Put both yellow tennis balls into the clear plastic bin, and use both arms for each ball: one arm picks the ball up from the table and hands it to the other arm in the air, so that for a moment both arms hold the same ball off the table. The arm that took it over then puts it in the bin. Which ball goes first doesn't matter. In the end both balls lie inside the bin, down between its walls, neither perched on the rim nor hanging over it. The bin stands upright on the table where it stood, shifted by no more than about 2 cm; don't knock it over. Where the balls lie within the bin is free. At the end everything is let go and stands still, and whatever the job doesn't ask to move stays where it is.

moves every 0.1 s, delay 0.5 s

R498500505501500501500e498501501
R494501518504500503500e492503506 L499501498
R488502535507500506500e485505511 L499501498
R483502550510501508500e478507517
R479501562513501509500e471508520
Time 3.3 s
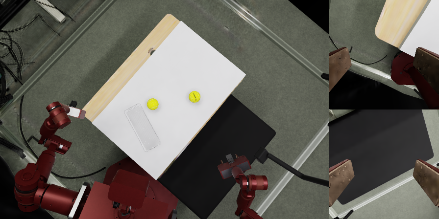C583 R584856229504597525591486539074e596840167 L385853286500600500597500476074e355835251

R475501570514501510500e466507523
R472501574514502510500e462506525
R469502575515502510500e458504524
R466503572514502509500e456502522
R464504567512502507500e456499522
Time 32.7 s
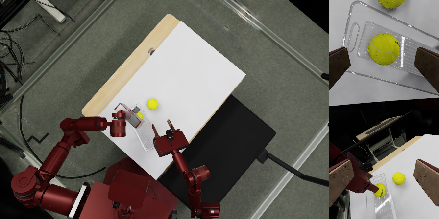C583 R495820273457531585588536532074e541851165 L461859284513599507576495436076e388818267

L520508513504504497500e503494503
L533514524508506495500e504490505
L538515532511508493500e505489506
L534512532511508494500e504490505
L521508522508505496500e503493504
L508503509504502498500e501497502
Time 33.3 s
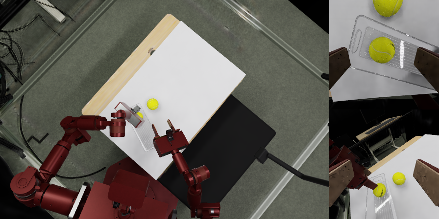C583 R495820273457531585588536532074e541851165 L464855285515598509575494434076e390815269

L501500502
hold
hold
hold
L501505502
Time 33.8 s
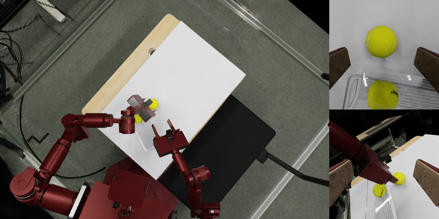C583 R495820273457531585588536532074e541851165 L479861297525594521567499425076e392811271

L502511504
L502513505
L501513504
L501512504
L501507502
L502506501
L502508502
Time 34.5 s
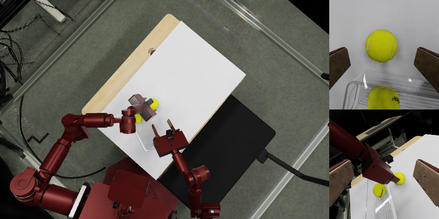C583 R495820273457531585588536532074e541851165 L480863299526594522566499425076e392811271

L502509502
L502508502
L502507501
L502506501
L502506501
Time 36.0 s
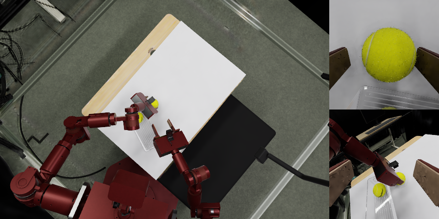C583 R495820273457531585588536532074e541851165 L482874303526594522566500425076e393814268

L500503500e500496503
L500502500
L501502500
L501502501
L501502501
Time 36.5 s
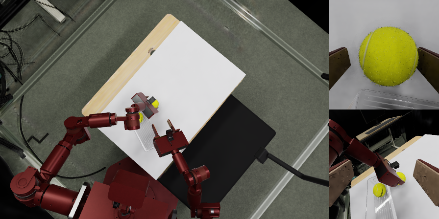C583 R495820273457531585588536532074e541851165 L482876303526594522566499425076e394814268

L501502501
L501502500
hold
hold
hold
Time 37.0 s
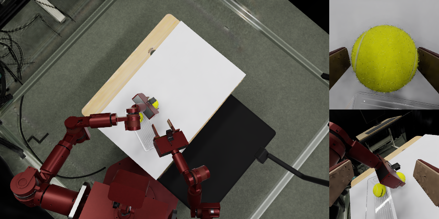C583 R495820273457531585588536532074e541851165 L483877302526594522566500425076e394814268

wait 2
L500500500500500500460
L500500500500500500460
L500500500500500500460
L500500500500500500460
L500500501500500500460
L500500500
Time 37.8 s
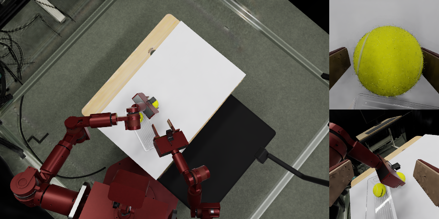C583 R495820273457531585588536532074e541851165 L483878303526594522566500425069e394814268

hold
hold
hold
hold
L501488498497498498490
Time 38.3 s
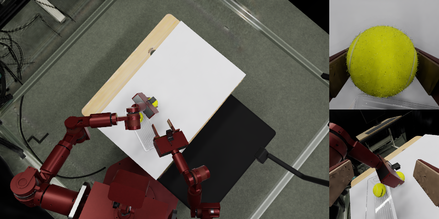C583 R495820273457531585588536532074e541851165 L483878303526594522566500425060e394814268

L501475497495496496490
L503472494492493492490
L504475491490490489490
L504477489489490488490
L504477489489490488490
L503477489489490489490
L503477488489490489490
L504477488488490488490
L504477488488490488490
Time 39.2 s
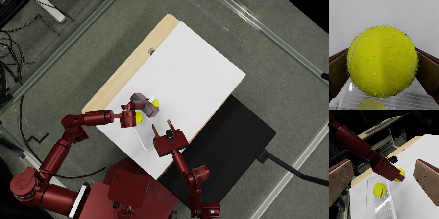C583 R495820273457531585588536532074e541851165 L485866300537592514573481434060e391813270

L504476489489490488490
L505477489489490488490
L504477488489490488490
L504477488489490489490
L504477489489490489490
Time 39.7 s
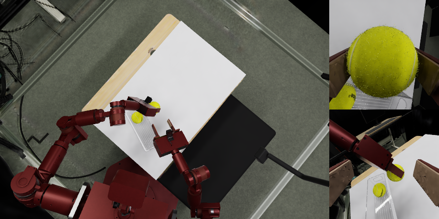C583 R495820273457531585588536532074e541851165 L487853294555584504576452456060e384818268

L504476489489490488490
L504476488488490488490
L504477488488490488490
L502488494494495493490
L501497498
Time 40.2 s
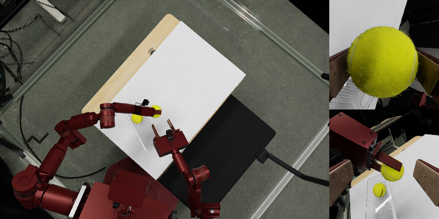C583 R495820273457531585588536532074e541851165 L490840287572570500569429483060e379825263

hold
hold
hold
L504489488
L508479477
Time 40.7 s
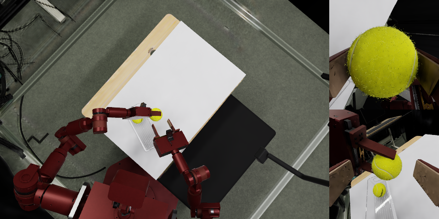C583 R495820273457531585588536532074e541851165 L491831283583556501556417505060e378831257

L511480478
L511485483
L509488486
L508490489
L506493492
L504494494
L502497497
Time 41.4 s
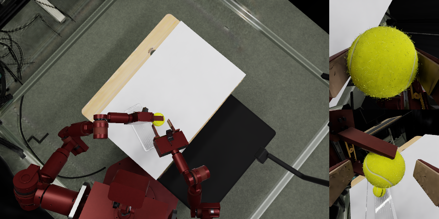C583 R495820273457531585588536532074e541851165 L494824276583556501556417506060e382830257

hold
hold
hold
R500500500500500500460
R500500500500500500460
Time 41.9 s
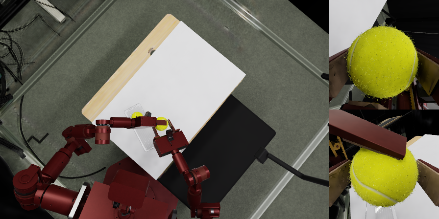C583 R495820273457531585588536532074e541851165 L498820271583556501556417506060e387829258

R500500500500500500460
R500500500500500500460
R500500500500500500460
hold
hold
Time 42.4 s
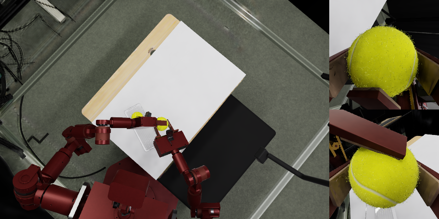C583 R495820273457531585588536532061e541851165 L498820271583556501556417506060e387829258

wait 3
L500500500500500500516
L500500500500500500516
L500500500500500500510
hold
hold
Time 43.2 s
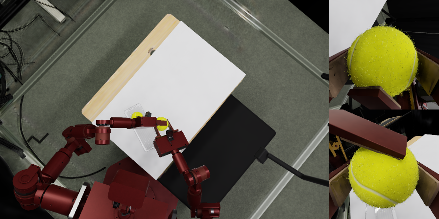C583 R495820273457531585588536532060e541851165 L498820271583556501556417506060e387829258

hold
L488492500
L475483500
L464475500
L457471500
L454469501
L454469501
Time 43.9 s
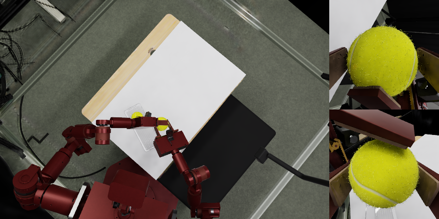C583 R495820273457531585588536532060e541851165 L498820271583556501556417506076e387829258

L474482501
L494495501e502499501
Le504501498
hold
hold
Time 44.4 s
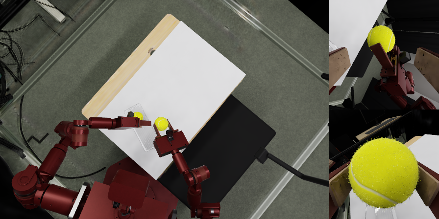C583 R495820273457531585588536532060e541851165 L477805270583555501555417506076e378825264

hold
R497504500499499499490e501500501
R489514499495496496490e498499507
R480526497491494491490e493496513
R472536493487492487490e489494519
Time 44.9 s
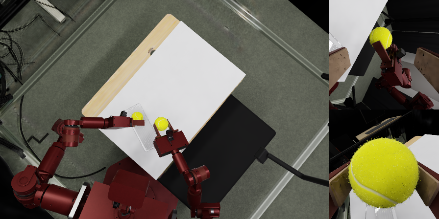C583 R495820273457531585588536532060e541850165 L472801270583555502555417505076e376823266

R470541488484490484490e487492522
R471542482483489482490e485490525
R476540478483489480490e485489524
R483536475484489479490e485488524
R490529475485491481490e487488521
R496521478488493483490e488489518
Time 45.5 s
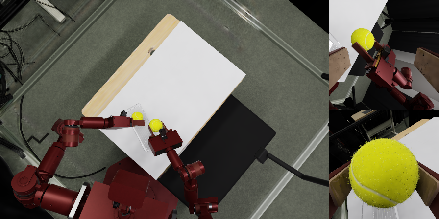C583 R487834271456552573590527535060e538849171 L472801270583555502555417505076e376823266

R500513483491495486490e491491513
R501507490495497492490e494494508
R500502496498499497490e498498503
hold
hold
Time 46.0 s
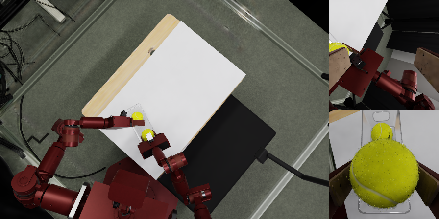C583 R478854258470584546588506547060e530843183 L472801270583555502555417505076e376823266

hold
hold
R500504501
R500508501
R499509500
